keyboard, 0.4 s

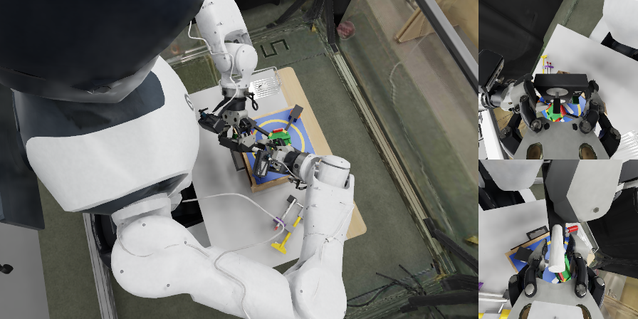R 62 803 258, -73 49 48, 23 -47 85, 39. L -16 767 256, -3 64 -77, -72 52 46, 94. Camera 1072, 0 96 27, 100 0 0

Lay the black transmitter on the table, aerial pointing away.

R> d35 r18 s26 k2 e3 L> x41
